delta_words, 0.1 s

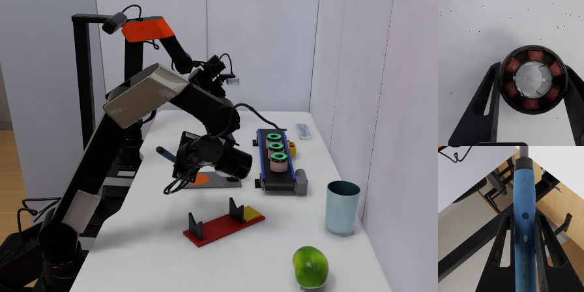R -98 453 958, -40 51 76, -20 76 -61, 15. L 44 523 1489, 63 77 8, 13 0 -99, 44. Camera 573, 0 40 92, 100 0 0

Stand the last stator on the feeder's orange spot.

R right 0 close 15 L left 3 up 1 near 8 cw 1 close 11
